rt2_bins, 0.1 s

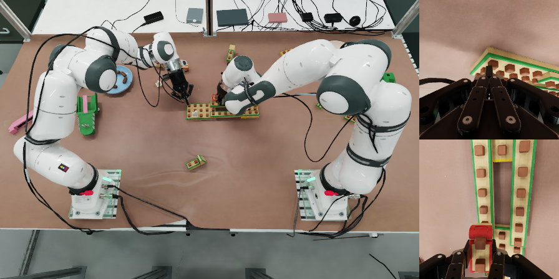R 421 -48 96, 23 23 -95, -97 2 -23, 32. L 432 117 40, -61 -30 -73, 46 -89 -1, 0. Camera -268 -27 1087, 42 2 -91, 0 -100 -2

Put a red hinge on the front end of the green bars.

0 128 128 128 128 128 128 255 128 128 128 128 128 128 255
